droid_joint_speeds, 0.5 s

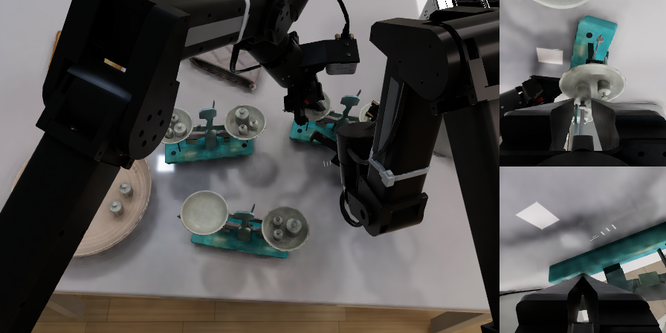R joints 15 150 43 69 23 39, 404 -203 32, 77 -18 -61, 44 85 30, 0. L joints -34 152 124 -38 30 54, 436 -128 118, -3 -56 -83, 100 -3 -2, 19. Camera 3 4 711, 47 -3 -88, -4 -100 1

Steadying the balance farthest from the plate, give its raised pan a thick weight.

[0.00, 0.01, 0.00, 0.00, 0.00, 0.00, 1.00, 0.00, 0.01, 0.01, -0.01, 0.00, 0.00, 0.62]
